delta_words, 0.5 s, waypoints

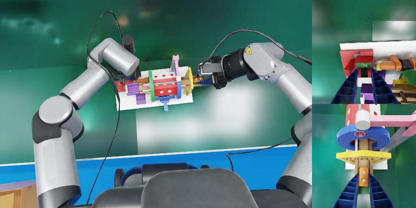R 179 940 245, -54 84 -6, -12 0 99, 20. L -121 993 259, 0 100 0, 99 0 11, 24. Camera 1071, 0 99 15, 100 0 0

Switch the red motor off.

R right 3 up 5 tipaway 0 open 15 L tipaway 0 close 1
